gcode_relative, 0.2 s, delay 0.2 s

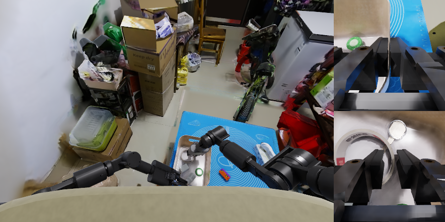R 546 -166 37, 27 1 -96, 3 -100 0, 17. L 355 -84 113, -11 -76 -64, -97 22 -11, 3. Base. Camera 121 0 969, 64 0 -77, 0 -100 0

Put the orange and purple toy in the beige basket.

T1 G91 G1 X0.4 Y-0.3 Z11.7 A0.1 B0.0 C0.0 S47.6
T2 G91 G1 X0.0 Y0.0 Z0.0 A0.0 B0.0 C0.0 S0.0
